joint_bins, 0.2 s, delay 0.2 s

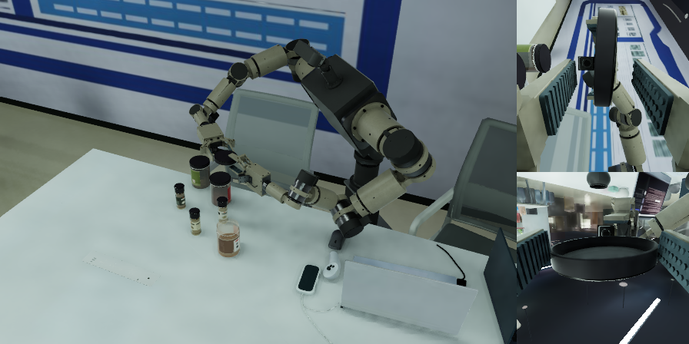R joints 19 94 128 25 47 70 56, 508 35 283, -7 99 -13, -100 -7 0, 72. L joints 8 102 72 85 117 91 -37, 491 92 292, 34 -94 0, 0 0 100, 42. Camera 927 1531 1276, -29 -77 -56, -94 35 0

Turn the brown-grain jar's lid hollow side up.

128 128 128 128 128 128 128 110 128 128 128 128 128 128 128 142
